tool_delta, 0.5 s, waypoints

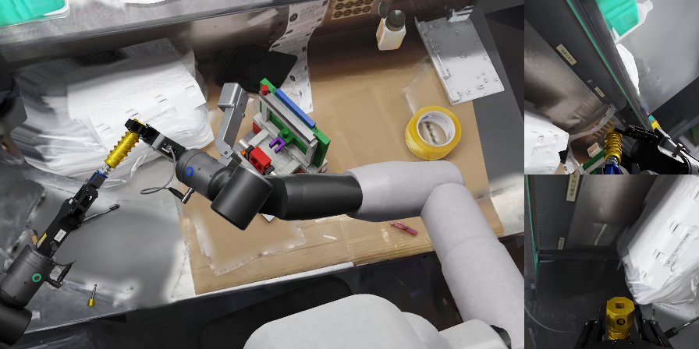R -206 825 340, -71 44 55, 41 89 -18, 32. L -275 833 254, 56 -10 82, 42 -82 -39, 36. Camera 1099, 0 95 30, 100 0 0

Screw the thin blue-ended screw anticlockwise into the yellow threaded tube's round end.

R500499500500500500468 L495499499500499614499
